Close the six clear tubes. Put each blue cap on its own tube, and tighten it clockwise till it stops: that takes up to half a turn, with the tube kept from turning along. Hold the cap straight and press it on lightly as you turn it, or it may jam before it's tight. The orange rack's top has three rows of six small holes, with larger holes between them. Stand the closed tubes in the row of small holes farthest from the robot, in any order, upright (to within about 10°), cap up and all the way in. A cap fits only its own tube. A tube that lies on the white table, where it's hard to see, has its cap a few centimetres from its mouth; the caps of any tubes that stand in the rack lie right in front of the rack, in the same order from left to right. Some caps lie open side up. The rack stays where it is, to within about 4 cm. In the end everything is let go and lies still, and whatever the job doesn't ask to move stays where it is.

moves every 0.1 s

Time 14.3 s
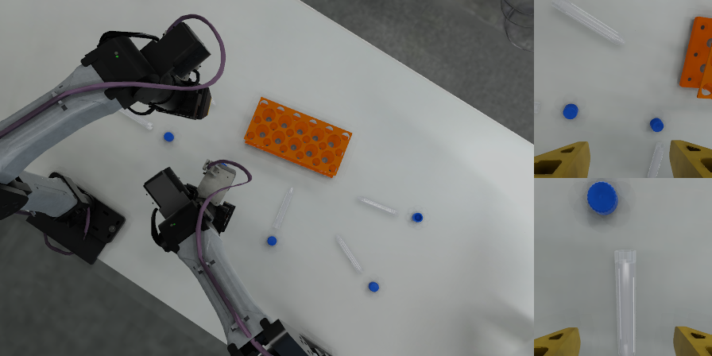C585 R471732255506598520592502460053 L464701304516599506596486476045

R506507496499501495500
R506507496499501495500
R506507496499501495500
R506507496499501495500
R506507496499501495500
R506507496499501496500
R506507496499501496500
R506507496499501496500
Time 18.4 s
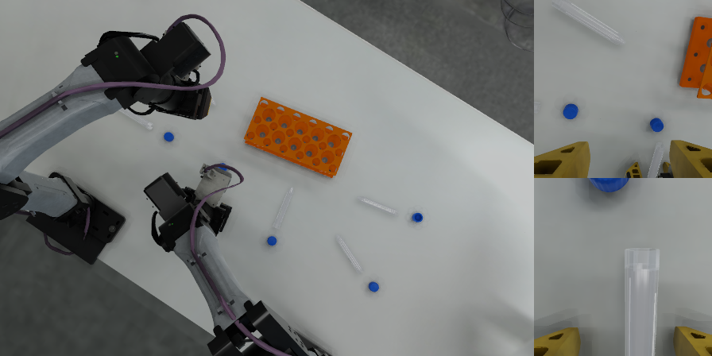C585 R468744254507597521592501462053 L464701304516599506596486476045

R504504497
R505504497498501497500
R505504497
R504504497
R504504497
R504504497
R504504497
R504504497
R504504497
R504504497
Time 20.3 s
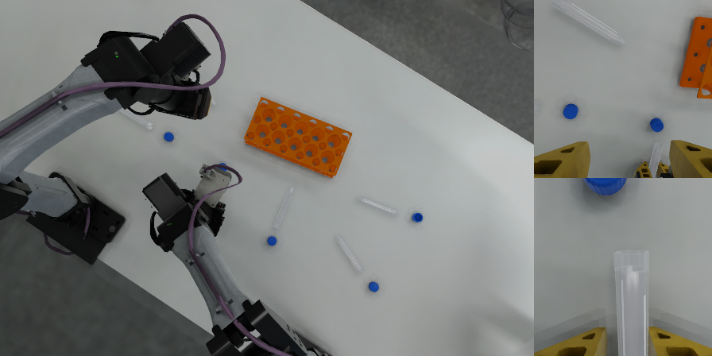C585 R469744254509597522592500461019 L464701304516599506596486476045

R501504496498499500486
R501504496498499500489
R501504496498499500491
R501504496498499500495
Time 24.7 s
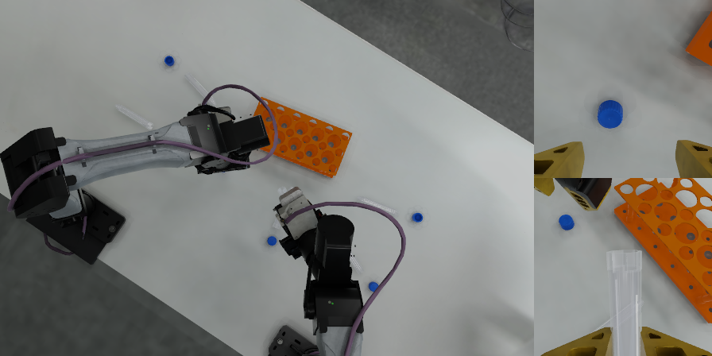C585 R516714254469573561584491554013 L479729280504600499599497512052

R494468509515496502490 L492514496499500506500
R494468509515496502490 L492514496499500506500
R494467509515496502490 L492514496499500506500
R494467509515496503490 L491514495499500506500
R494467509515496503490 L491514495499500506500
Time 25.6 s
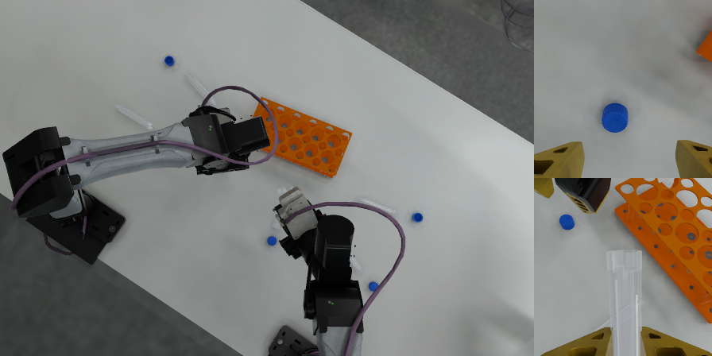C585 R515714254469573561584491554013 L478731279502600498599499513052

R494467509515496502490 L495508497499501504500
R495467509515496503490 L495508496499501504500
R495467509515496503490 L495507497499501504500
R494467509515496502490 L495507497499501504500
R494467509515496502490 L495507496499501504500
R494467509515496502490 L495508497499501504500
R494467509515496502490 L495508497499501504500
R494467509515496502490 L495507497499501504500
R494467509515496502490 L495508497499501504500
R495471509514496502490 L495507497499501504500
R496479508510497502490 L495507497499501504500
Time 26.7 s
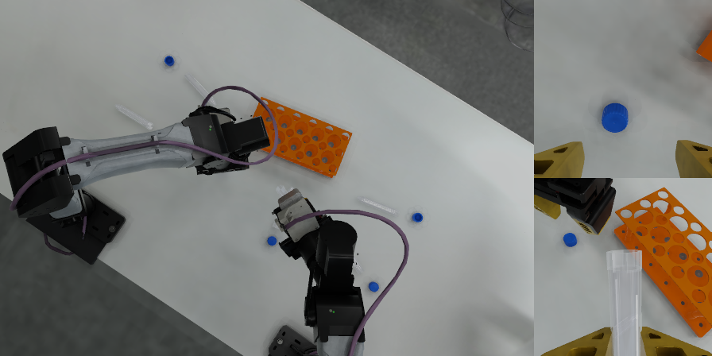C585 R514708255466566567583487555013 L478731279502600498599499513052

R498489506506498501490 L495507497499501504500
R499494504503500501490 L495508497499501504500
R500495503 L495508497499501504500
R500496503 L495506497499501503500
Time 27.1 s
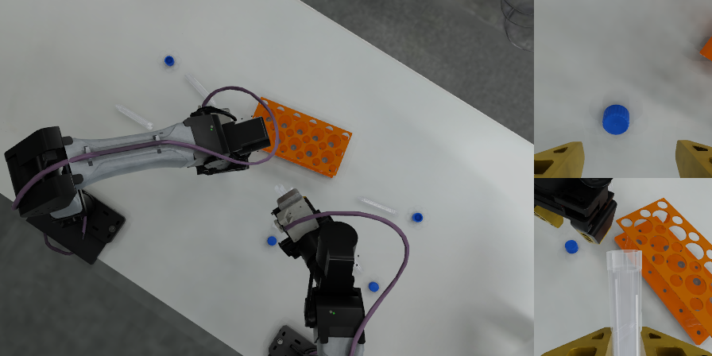C585 R514707256465565568582486556013 L478731279501600498599499513052

R500496503 L495505497500501503500
R500496503 L496504497
R500496503 L496504497
R500496503 L496504497
R500496503 L495504497
R500497502 L495504497
R500498502 L495504497
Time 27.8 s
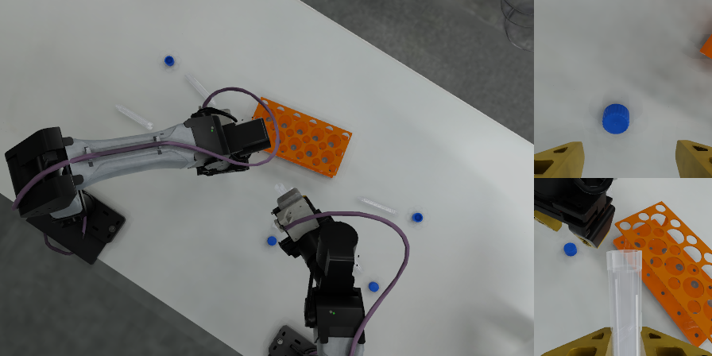C585 R514706256465564569582485555013 L478732279501600498599500512052

R501498501 L495504498
L495504498
L496504498
L496504498
L496504498
L496504498
L496503499
L495510497
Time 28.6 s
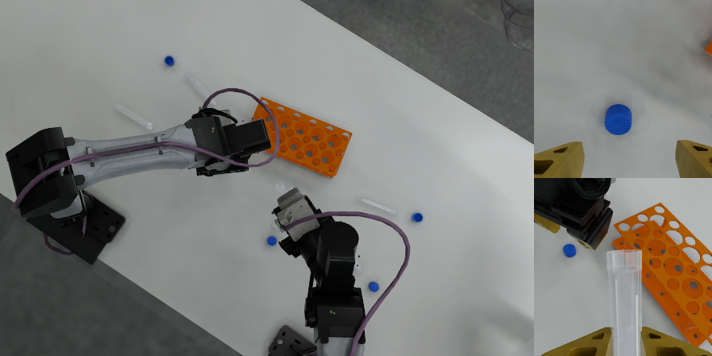C585 R514706257465564569582485555013 L478732279500600498599501512052

L495516495
L496517495
L500516496
L503512499
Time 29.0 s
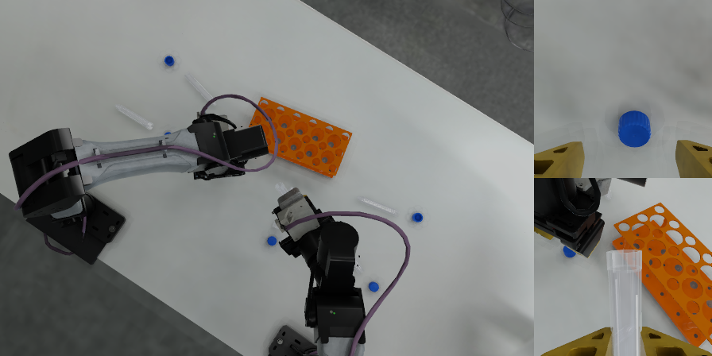C585 R514706257465564569582486555013 L475737277497600498599504511052

L504511500
L503509500
L503509500
L503509500
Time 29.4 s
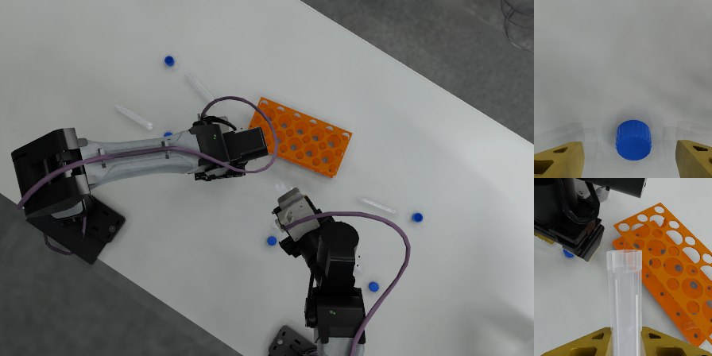C585 R514706257465564569582486555013 L475739277497600498599503511052

L502510500
L502509500
L502506500
L503503500
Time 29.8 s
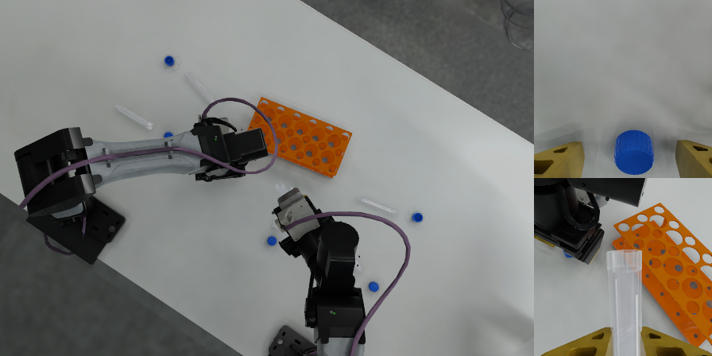C585 R514706257465564569582486555013 L476741277498600498599503511052

L502502500
L502502500
L501502500
L501502500
L501502500
L501502500
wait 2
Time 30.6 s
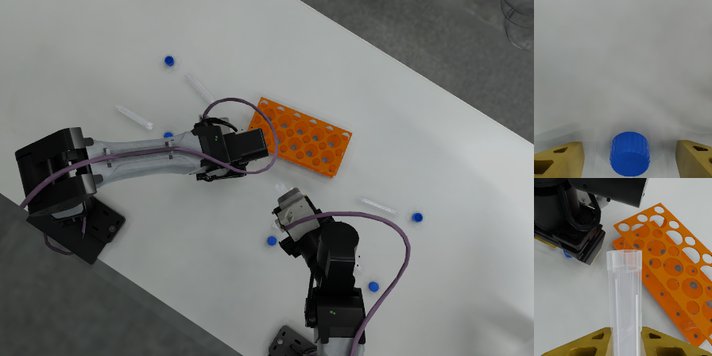C585 R514706257465564569582486555013 L476742277498600498599502512052

hold
hold
hold
R485500497500495500490 L500500500500500500492
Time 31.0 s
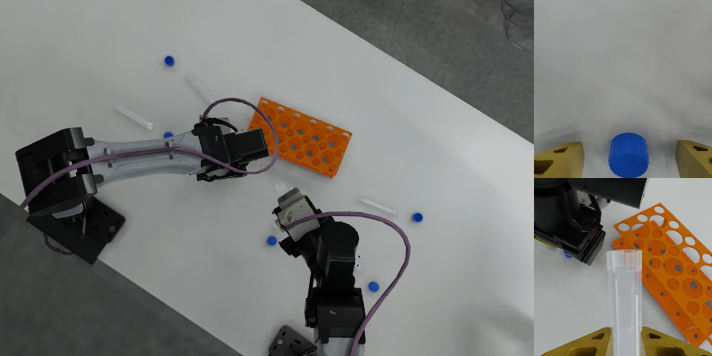C585 R514706257465564569582486555013 L476742277498600498599502512051

R470499493500490500490 L499500500500500500492
R461499491500487500490 L499500500500500500484
R455499487500485500490 L500500500500500500484
R456499486500485500490 L499500499499500500484
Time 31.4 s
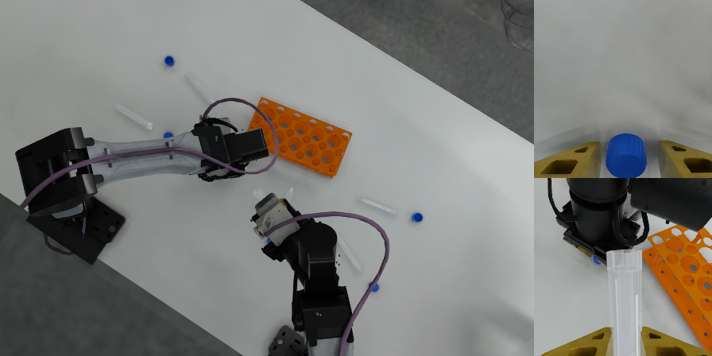C585 R503706254456563564574486565013 L476742277499600498599501512030

R458498485500486500490 L498500499499500501484
R473499490500491500490 L498500499499500501484
R487499495500495500490 L498500499499500501487
R496500498 L498500499499500501487
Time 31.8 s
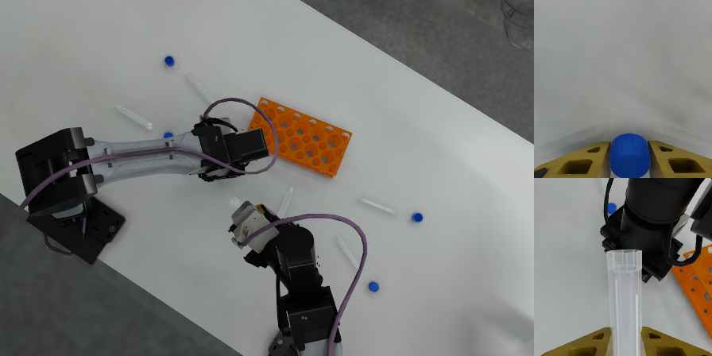C585 R495705251450563559568486572013 L477742277499600498599501512020

R498500499 L498500499499500501492
R498500499 L499487499498500500492
R498500499 L499473498497499499492
R497500499 L502462494494498494490
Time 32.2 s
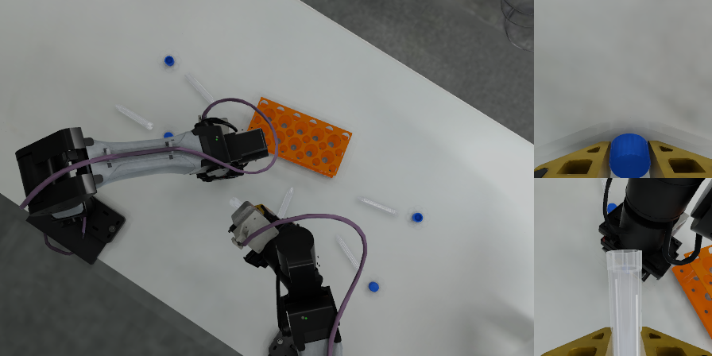C585 R495705251450563559567486572013 L475741276497600497599504512020

R498500499 L509453492491497488490
L511448489488496482490
L513447488486496479490
R498501499 L513447486484496477490
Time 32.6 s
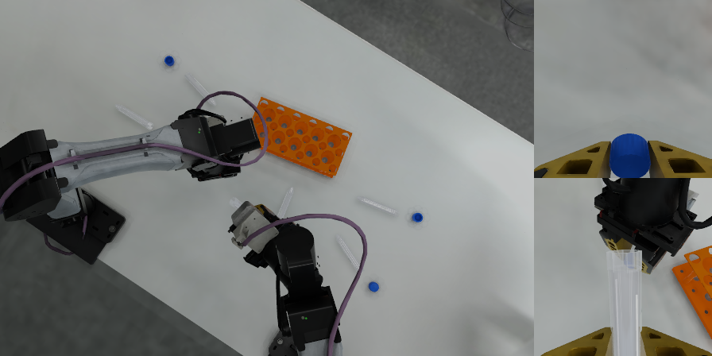C585 R494705251450563559567486573013 L477729274510599488598492515020

R498501499 L512448484483497476490
L510448482482498476490
L508447481482499476490
L507445481482500475490
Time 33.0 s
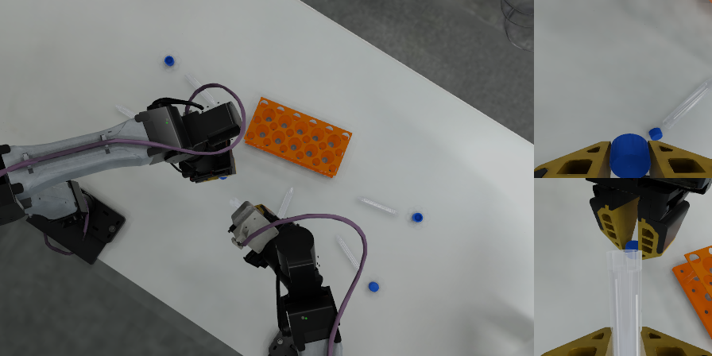C585 R494705251450563559567486573013 L478716270529592473595476521020

L505443481483501474490
L504456485487501480490
L504457485489502480490
L503459486489503481490
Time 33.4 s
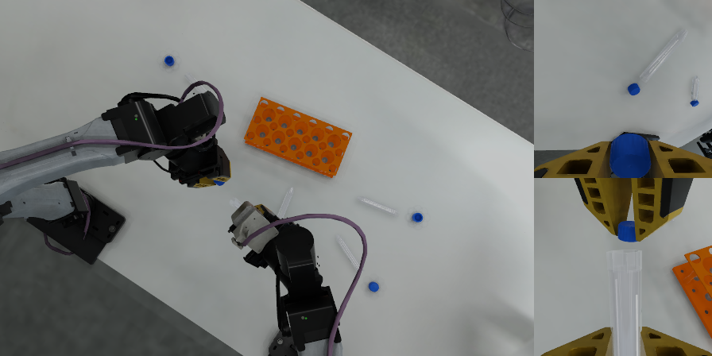C585 R494705251450563559567486573013 L478706267543582463590464525020

L502458487490503480490
L503464492493502483490
L503467491494503484490
L503470491495503485490
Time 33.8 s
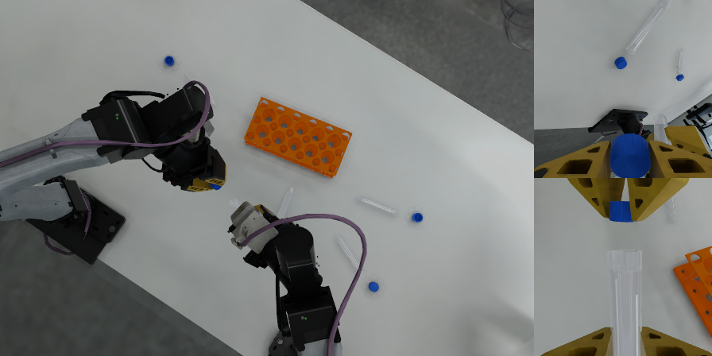C585 R494705251450563559567486573013 L477700264550575457586458527020

L503470492495502485490
L503470493496502485490
L503471494496502485490
L504475495497502487490
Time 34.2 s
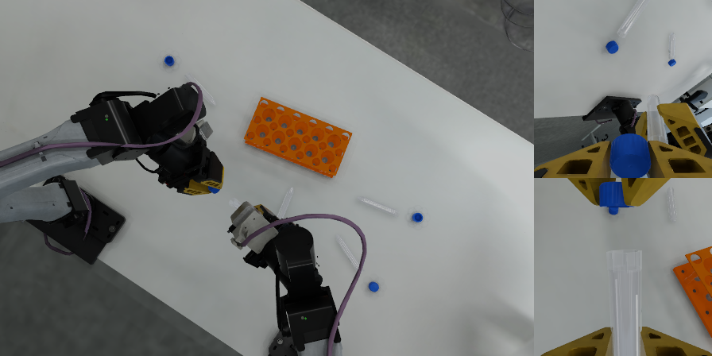C585 R494705251450563559567486573013 L477696262554570453584454529020

L505479494498502488490
L507481493498502488490
L508482491498502488490
L508481492499502488490
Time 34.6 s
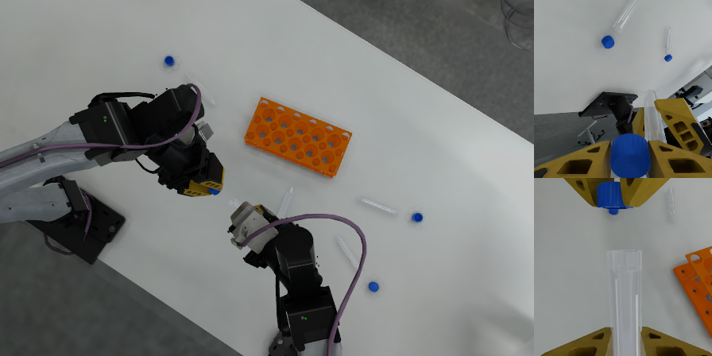C585 R494705251450563559567486573013 L477696262556568452583453530020

L507480494500502489490
L506480495500502489490
L505481496500502490490
L504481496500502490490
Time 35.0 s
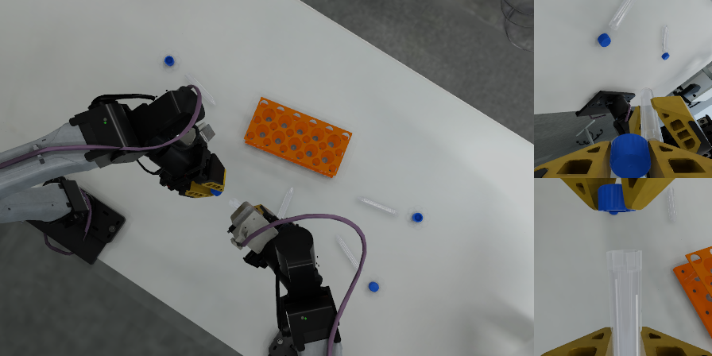C585 R494705251450563559567486573013 L478695261557567452582451530020

L504482496500502490490
L504482496500502490490
L504482496500502491490
L503482496500502491490
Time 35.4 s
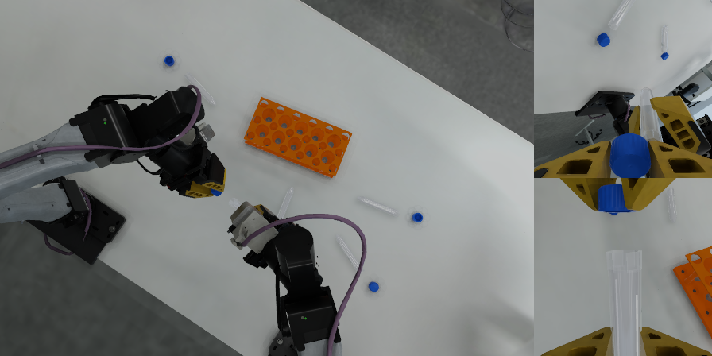C585 R494705251449563559567486573013 L478695261558566452582451531020

L503482496500502491490
L503482496500502491490
L503482496500502491490
L504482496500502491490
L503484497501502492490
L503490498500502494490
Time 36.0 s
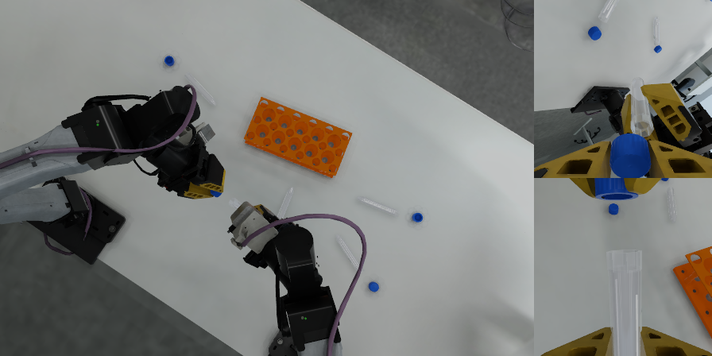C585 R494705251449563559567486573013 L479693261560564452579447530020

L503494499500501496490
L503495499500501497490
L502495499500501497490
L502495499500501497490
L502496499
L502496499
L502496499
L502496499
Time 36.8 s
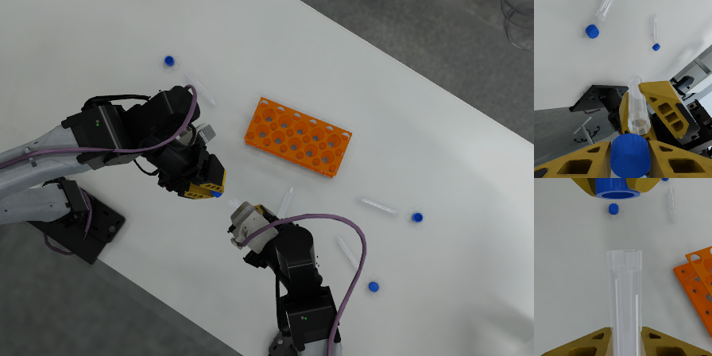C585 R494705251450563559567486573013 L479692261561563451579446530020

L502496499
L501496499
L500497499
L500498500
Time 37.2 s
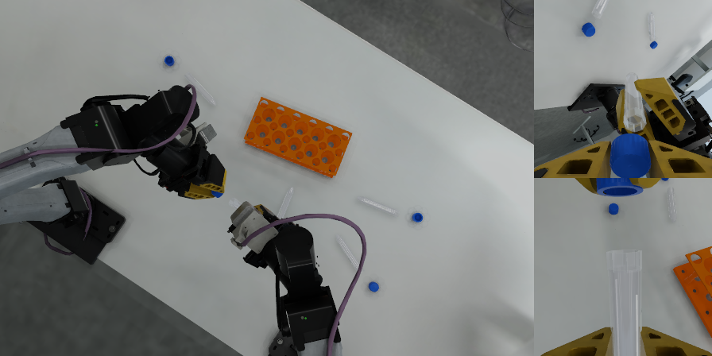C585 R494705251450563559567486573013 L479691260562562451578445530020

hold
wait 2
L500500500492492506490
L500500500484484512490
L500500500477478518490
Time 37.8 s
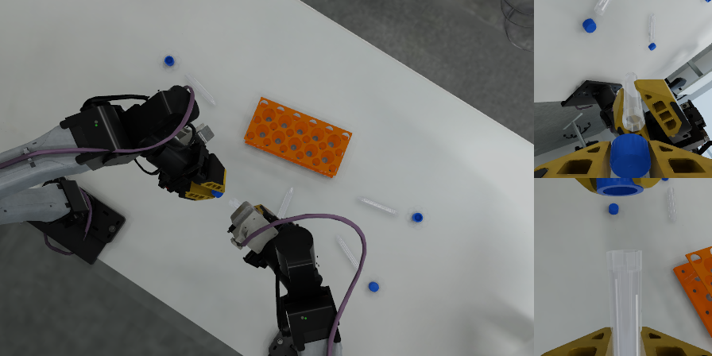C585 R494705251450563559567486573013 L479691260562561451578452540020

L500500500474474520490
L502501498480481515490
L505502496488488509490
L507504495494494505490
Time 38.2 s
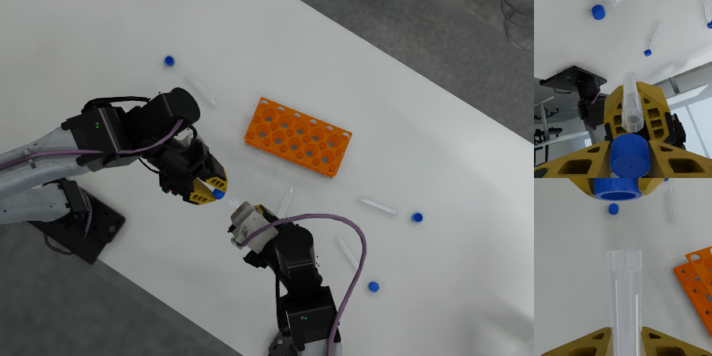C585 R494705251450563559567486573013 L480691259563560451575471560020

L508504496498497502490
L506505499
L507507500
L507508500
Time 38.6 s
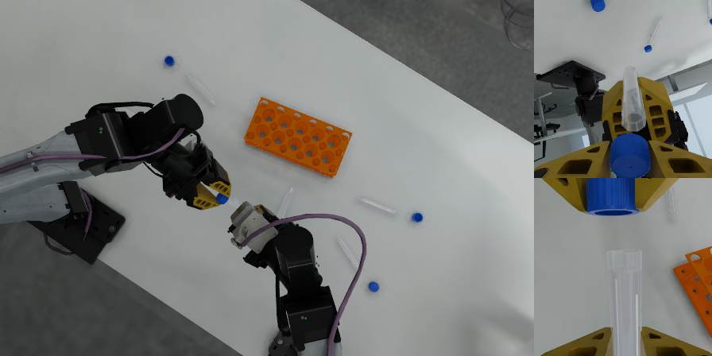C585 R494705251450563559567486573013 L482691257563559450575472560020

L507508501
L505508503
L504508504501498502490
L503509504501498503490
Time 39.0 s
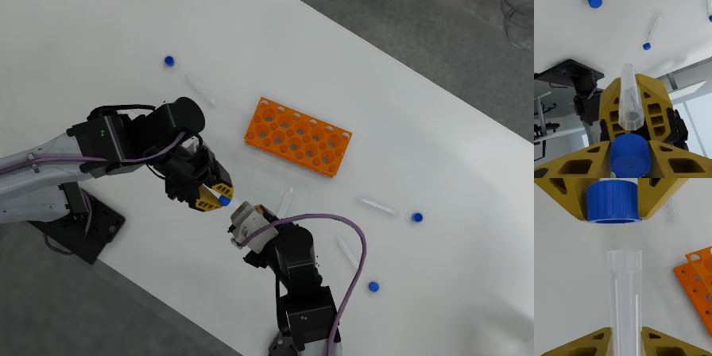C585 R494705251450563559567486573013 L483691256564558450574471560020

L503509504501499503490
L502508504501499503490
L502508504501499503490
L502508504501499503490
L502508504501498503490
L502508504501498503490
L502508504501498503490
L502508504501499503490
L502508504501499503490
L502508504501499503490
L502508504501498503490
L502508504501498503490
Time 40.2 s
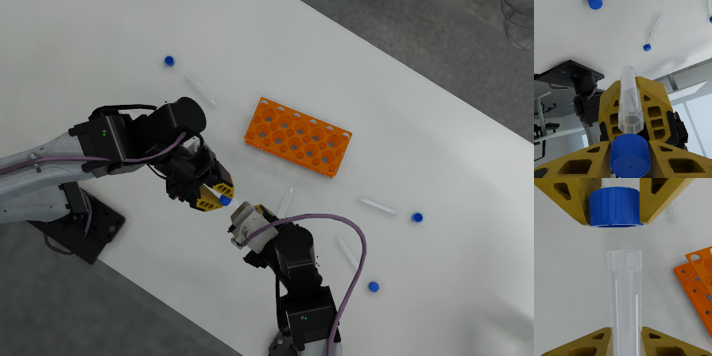C585 R494705251450563559567486573013 L483691257563559450574471561020

L502507504502498503490
L502506504502499503490
L502506503501499503490
L501505503
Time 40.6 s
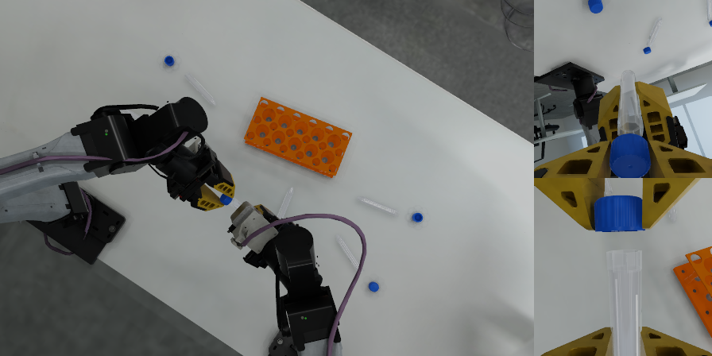C585 R494705251450563559567486573013 L483692257563559450574472561020

L501504502
L501503502
L501503502
L501503502
L501503502
L501503502
L501503502
L500501502
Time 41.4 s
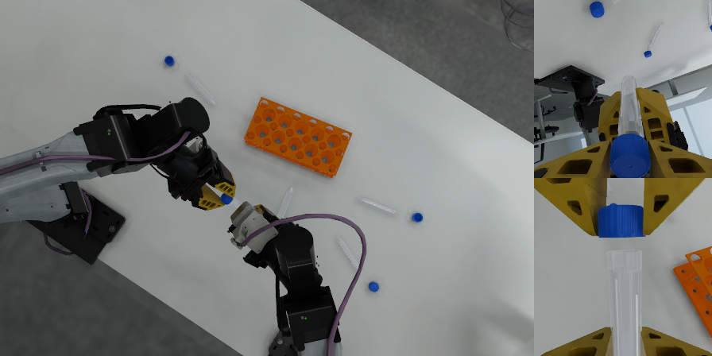C585 R494705251450563559567486573013 L483693257562561451574473561020

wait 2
L501498501
L501498501
L501498501
L501498501
L501498501
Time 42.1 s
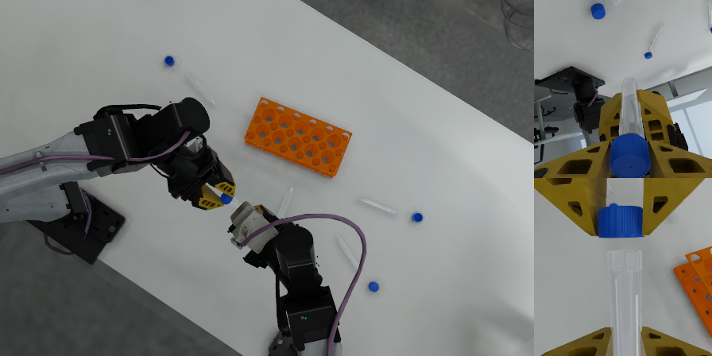C585 R494705251450563559567486573013 L483693257562561451575473561020

L501498501
hold
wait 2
L502501499501500499490
L504503497501501499490
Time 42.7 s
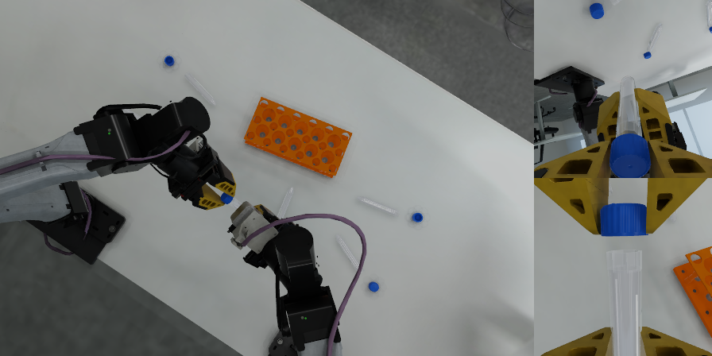C585 R494705251450563559567486573013 L483693257562561451574473561020

L506504496501502499490
L507505495502502498490
L508505495502502497490
L508504495503502497490
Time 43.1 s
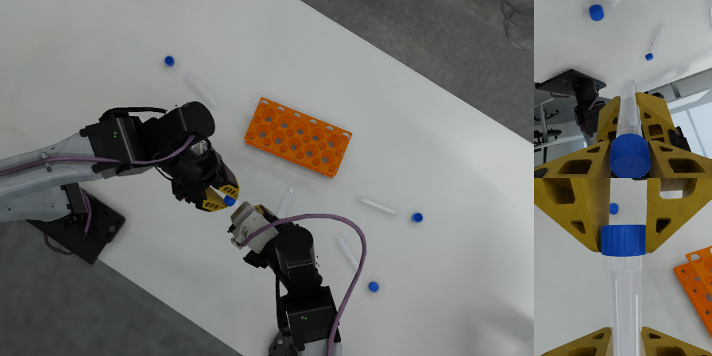C585 R494705251450563559567486573013 L485694256561562451575472559020

R499497501 L509505493502503497490
R498496502502500502490 L510506493502503496490
R497495502 L508503494511512488490
R496493503503499502490 L506502494520521481490
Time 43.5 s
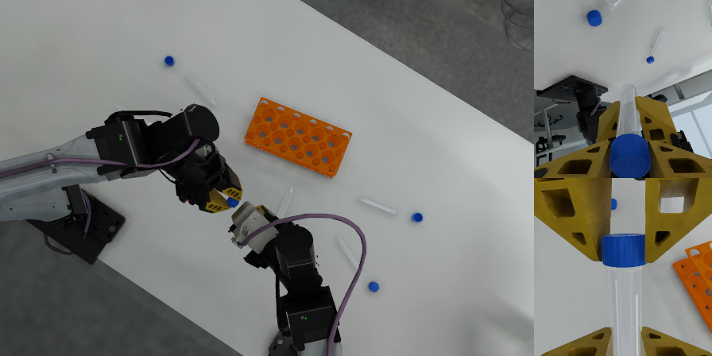C585 R495706251451565559568486572013 L486696256561564452577467554020

R495493503503499503490 L505501494527529475490
R495492502503498503490 L505501494531533472490
R495492503504498503490 L505500494533536471490
R495492503503498503490 L504500495534536470490
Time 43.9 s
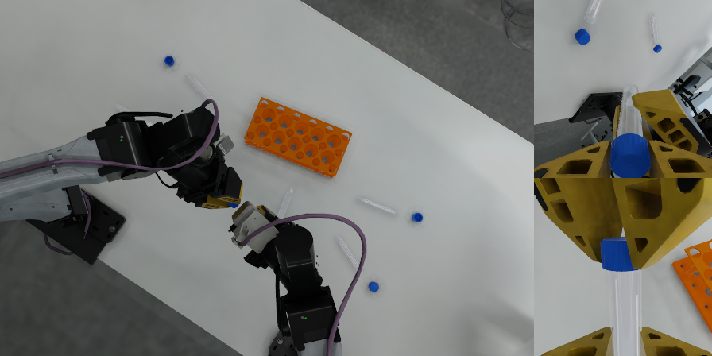C585 R495706251451565559568486572013 L486696256561564453579443524020

R495492503503498503490 L504500495534537470490
R495493502503498503490 L504499495534537470490
R495493502503498503490 L503499495534537470490
R495493502503498502490 L503499495534537470490
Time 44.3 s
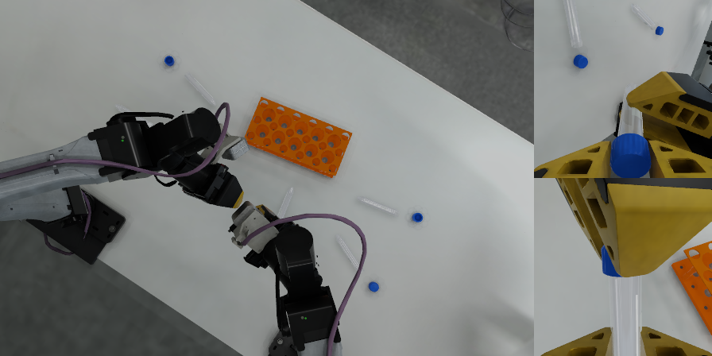C585 R495706251451564559568486572013 L487697256560564453559424472020

R495493502503498503490 L503499495535537470490
R495493502503498503490 L503499495535538470490
R495493502503498503490 L503499495535538469490
R495493502503498503490 L503499495536539469490
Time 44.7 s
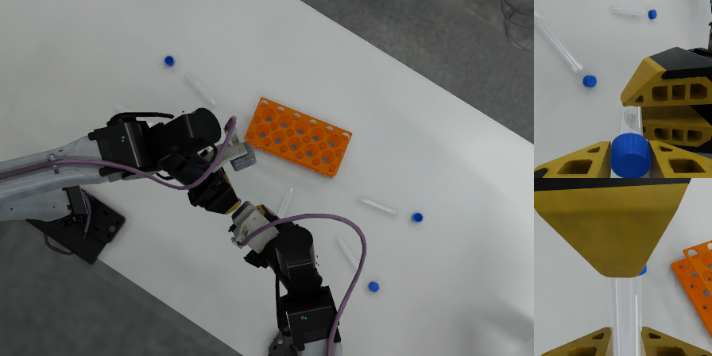C585 R495706251452564559568485572013 L487697256560565453527428436020

R494493501502498503490 L503499496537540468490
R494493501502498503490 L502499496538540468490
R494493501502498504490 L502499496538540468490
R495493501502498504490 L502499496538539468490
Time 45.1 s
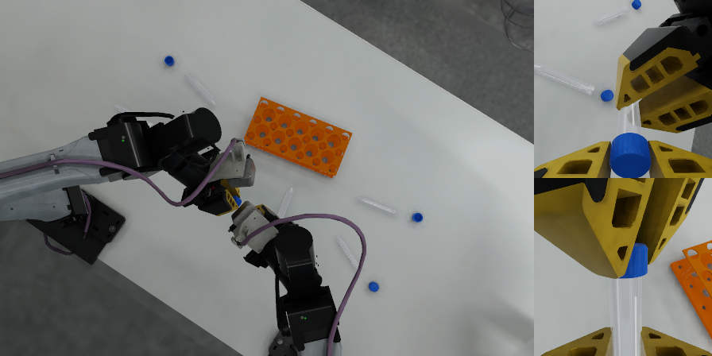C585 R495706251452565559568484572013 L487696256560565453486451414020

R494493501502498504490 L502499495524525479490
R494493501502498504490 L503498494510512490490
R494493501502498504490 L503498494508510491490
R494493501502498504490 L503498494512514488490
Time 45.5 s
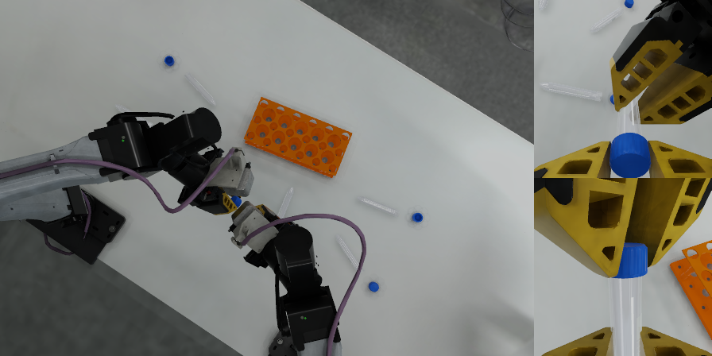C585 R495706251452565559568484572013 L487696256560565454473462412020

R494493501502498504490 L503498494516518485490
R494493501502498504490 L503498494520521482490
R494493501502498504490 L503498494524526479490
R494493501502498504490 L503498494528530476490
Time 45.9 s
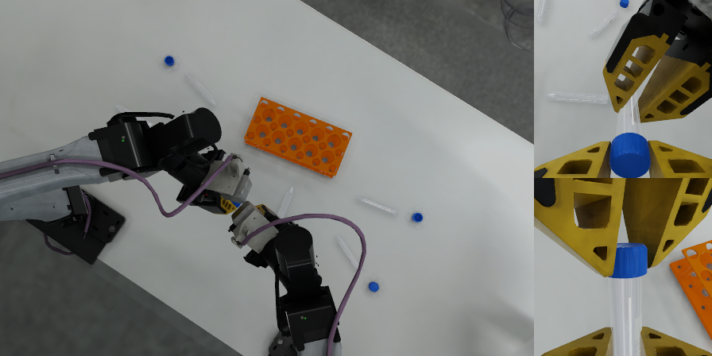C585 R495706251452565559568484572013 L488696257561565454461474412020

R496495500501498503490 L501496496528529476490
R497497499500498502490 L499494497525527478490
R497498499 L498493497520522482490
R497498499 L499493497528530475490
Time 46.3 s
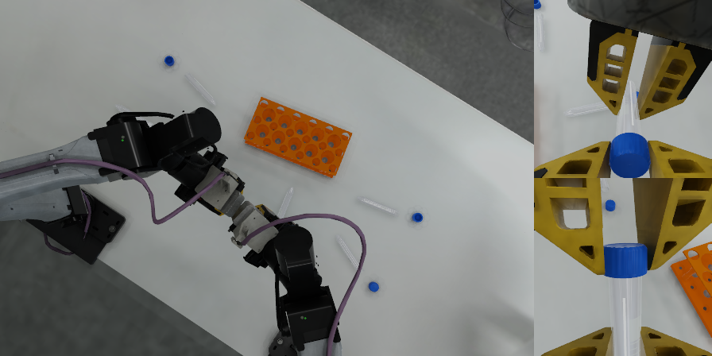C585 R495706251451564559568485572013 L487696256560565454441498419020

R498498499 L499494497538539468490
R499498499 L500494497546548461490
R499498499 L500494496551553457490
R499499499 L500494496555556454490
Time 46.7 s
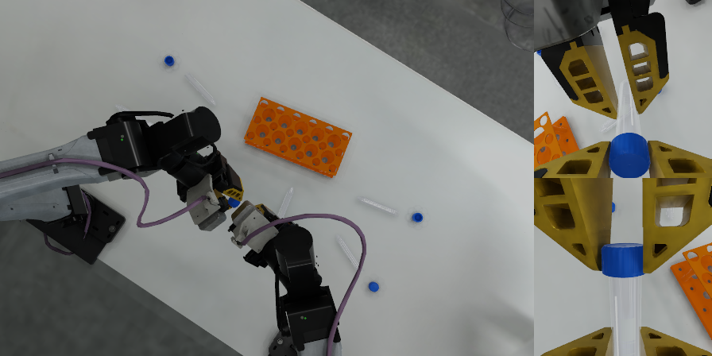C585 R495706251451564560568485572013 L487695256561565455422539451020

R499499499 L500494496557558453490
L499493497540542465490
L497491498525527477490
L498491497515517484490
